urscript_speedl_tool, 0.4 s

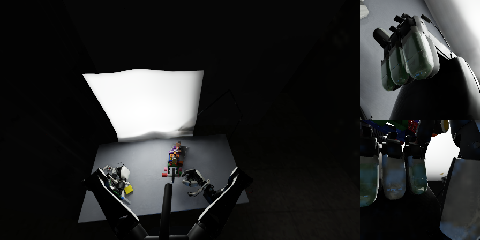R 33 1013 308, -73 -67 8, 14 -27 -95, 26, tips 44 96 65, 48 48 73, 19 76 -1, 32 72 -13, 47 73 -29. L -490 1158 383, -67 71 22, 32 0 95, 39, tips 13 -104 67, 19 -41 74, 9 -76 -4, 27 -74 -14, 44 -77 -30. Camera 1200, 1 78 63, 100 -1 0

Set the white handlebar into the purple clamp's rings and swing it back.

speedl(in_tool([0.000, 0.000, 0.000, 0.00, 0.00, 0.00]), a=5) # right
rq_move(171) # right
set_thumb([0.000, 0.000, 0.000]) # right
set_index([0.000, 0.000, 0.000]) # right
set_middle([0.000, 0.000, 0.000]) # right
set_ring([0.000, 0.000, 0.000]) # right
set_little([0.000, 0.000, 0.000]) # right
speedl(in_tool([-0.002, 0.003, 0.045, -0.01, 0.00, 0.04]), a=5) # left
rq_move(165) # left
set_thumb([0.001, 0.003, 0.000]) # left
set_index([0.000, 0.000, 0.000]) # left
set_middle([0.000, 0.000, 0.000]) # left
set_ring([0.000, 0.000, 0.000]) # left
set_little([0.000, 0.000, 0.000]) # left
